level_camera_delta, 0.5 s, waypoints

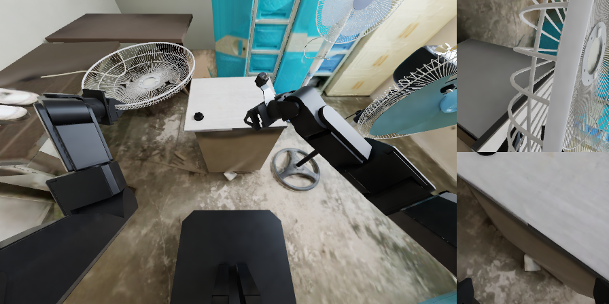R 95 332 343, -45 73 51, 76 1 65, 80. L -390 328 383, 14 60 79, 10 -80 59, 14. Base. Camera 486, 0 87 50, 100 0 0

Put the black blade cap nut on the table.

R395523549504487504499 L410497479498480500486 B500500501
